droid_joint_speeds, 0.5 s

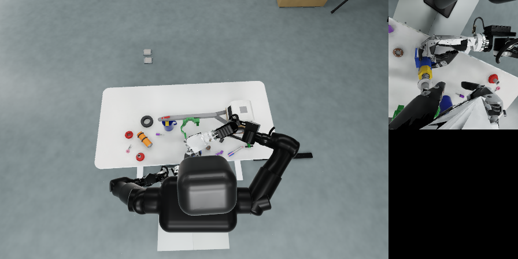R joints 94 -33 -2 98 -114 -15 44, 246 24 241, -6 27 -96, -50 82 26, 25, tips -17 120 198, -18 163 214, -29 117 165, -49 121 160, -70 124 156. L joints -16 25 -11 -97 -110 -14 25, 292 3 78, 94 -24 -23, -25 -97 -3, 32, tips 19 104 206, 21 166 209, 30 114 158, 51 119 153, 72 125 149. Camera 2 26 1207, 35 -1 -94, 0 -100 1

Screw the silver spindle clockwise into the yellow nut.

[0.54, 0.12, -0.64, -0.19, -0.15, -0.65, -0.01, 0.69, 0.000, 0.000, 0.000, 0.000, 0.000, 0.000, 0.000, 0.000, 0.000, 0.000, 0.000, 0.000, 0.000, 0.000, 0.000, 0.00, 0.00, 0.00, 0.00, 0.00, 0.00, 0.00, 1.00, 0.000, 0.000, 0.000, 0.000, 0.000, 0.000, 0.000, 0.000, 0.000, 0.000, 0.000, 0.000, 0.000, 0.000, 0.000]
